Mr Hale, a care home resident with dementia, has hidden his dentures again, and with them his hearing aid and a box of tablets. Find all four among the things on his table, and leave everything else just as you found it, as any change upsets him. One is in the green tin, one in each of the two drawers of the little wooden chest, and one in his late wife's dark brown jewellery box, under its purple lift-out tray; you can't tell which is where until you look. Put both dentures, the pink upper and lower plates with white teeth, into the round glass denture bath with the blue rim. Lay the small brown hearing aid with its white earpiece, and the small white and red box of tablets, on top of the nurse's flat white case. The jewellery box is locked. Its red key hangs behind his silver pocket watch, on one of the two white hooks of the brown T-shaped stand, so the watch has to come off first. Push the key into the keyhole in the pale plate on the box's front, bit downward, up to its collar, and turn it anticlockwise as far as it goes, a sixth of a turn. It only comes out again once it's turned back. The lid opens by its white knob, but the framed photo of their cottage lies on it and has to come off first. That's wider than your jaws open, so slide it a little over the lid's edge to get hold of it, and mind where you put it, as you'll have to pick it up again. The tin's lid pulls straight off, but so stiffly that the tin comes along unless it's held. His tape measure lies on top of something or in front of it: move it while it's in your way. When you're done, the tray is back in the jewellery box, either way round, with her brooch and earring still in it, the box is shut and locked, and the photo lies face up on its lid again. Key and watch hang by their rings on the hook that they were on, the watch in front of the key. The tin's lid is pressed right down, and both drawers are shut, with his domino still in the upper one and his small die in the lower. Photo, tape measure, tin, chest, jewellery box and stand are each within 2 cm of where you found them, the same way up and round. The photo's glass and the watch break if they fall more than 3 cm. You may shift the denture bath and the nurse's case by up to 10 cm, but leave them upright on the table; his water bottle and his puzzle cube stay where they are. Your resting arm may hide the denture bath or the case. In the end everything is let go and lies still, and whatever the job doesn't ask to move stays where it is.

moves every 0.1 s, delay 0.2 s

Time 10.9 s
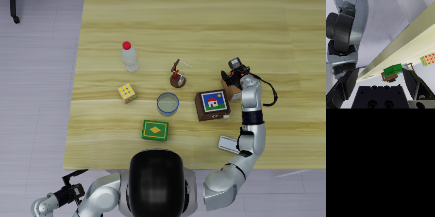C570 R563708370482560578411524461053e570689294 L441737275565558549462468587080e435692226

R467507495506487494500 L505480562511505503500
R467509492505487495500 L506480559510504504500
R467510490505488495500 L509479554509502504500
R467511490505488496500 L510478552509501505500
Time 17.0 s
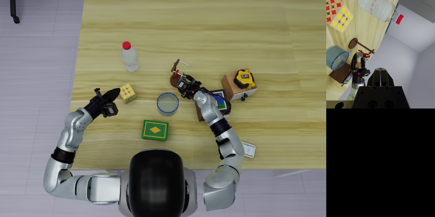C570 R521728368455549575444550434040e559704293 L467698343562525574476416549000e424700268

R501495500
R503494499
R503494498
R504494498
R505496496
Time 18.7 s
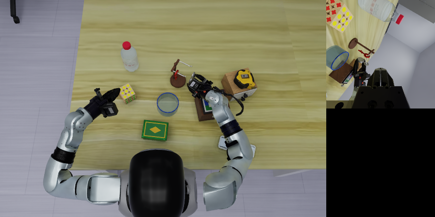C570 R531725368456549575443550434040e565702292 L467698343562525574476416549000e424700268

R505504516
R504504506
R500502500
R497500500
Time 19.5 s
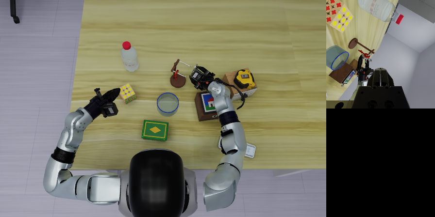C570 R533725376456549575442549434040e560699297 L467698343562525574476416549000e424700268

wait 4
R497500501
R495499502
R494500503
R495501503
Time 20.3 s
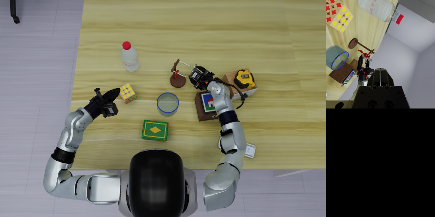C570 R532725376455549575443549434040e559698298 L467698343562525574476416549000e424700268

R495502503
R495503504
R495503504
R495504504
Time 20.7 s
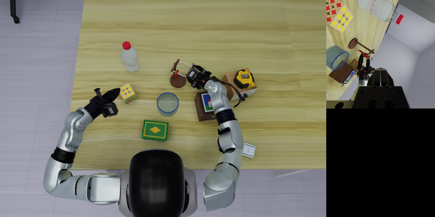C570 R530725377455549575443549434040e557698299 L467698343562525574476416549000e424700268

R495503504
R495502504
R497503503
R499504502
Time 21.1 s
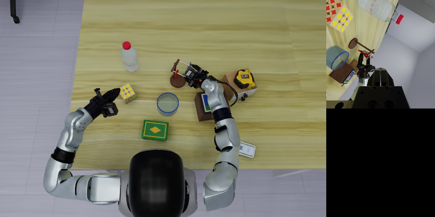C570 R527726378455549575443549434040e555698300 L467698343562525574476416549000e424700268

R500505501
R500505501
R500503501
hold
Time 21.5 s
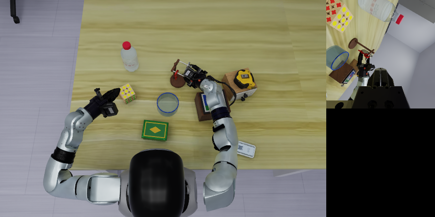C570 R527728379455549575443549434040e553698301 L467698343562525574476416549000e424700268

hold
hold
R500500500500500500514
R500500500500500500513
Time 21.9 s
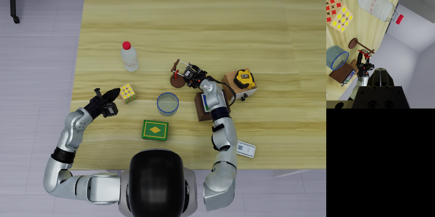C570 R527728379455549575443549434040e553698301 L467698343562525574476416549000e424700268

R500500500500500500509
hold
hold
hold
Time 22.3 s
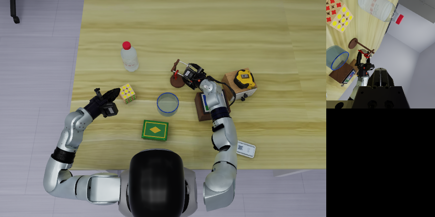C570 R527728379455549575443549434051e553698301 L467698343562525574476416549000e424700268

R505495492
R510490485
R510486479
R508484479
R510486486500500500468
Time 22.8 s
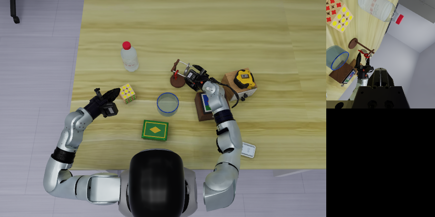C570 R530726375456549575444550434051e559699298 L467698343562525574476416549000e424700268

R512490492499501498468
R519484495500500492480
R526476494501499486500
R512466491504490482500
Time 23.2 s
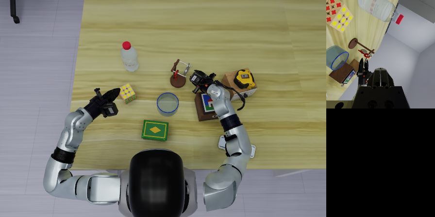C570 R534721371458551575446552434021e565697294 L467698343562525574476416549000e424700268

R495463489506482479500
R479468487506475478500
R473475486506471478500
R471486486504471476500
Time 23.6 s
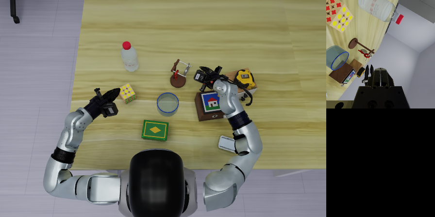C570 R535709369458556572468565431020e569691295 L467698343562525574476416549000e424700268

R475492486504472475500
R479500487503474473500
R480505487503475472500
R485509489503477470500
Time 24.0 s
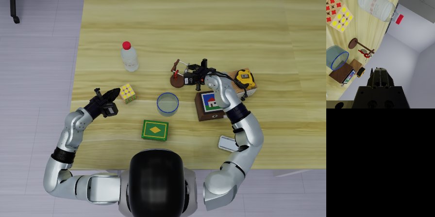C570 R523702364452567557520571433020e565682299 L467698343562525574476416549000e424700268

R490511491503479469500
R494513495503482468500
R497515497503483467500
R501516500504485465500
